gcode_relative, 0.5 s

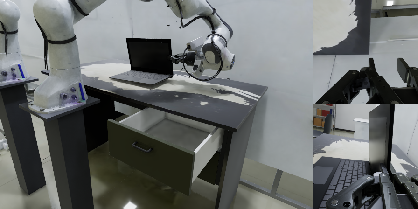R 526 -410 460, 1 100 -5, 99 0 15, 7. L 350 309 717, 49 0 -87, 1 100 1, 40. Camera -475 -1017 665, 76 52 -39, 57 -82 3

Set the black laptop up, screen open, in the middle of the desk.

T1 G91 G1 X20.1 Y-2.7 Z-6.6 A1.0 B10.2 C-0.3 S0.4
T2 G91 G1 X0.0 Y0.0 Z0.0 A0.0 B0.0 C0.0 S40.6
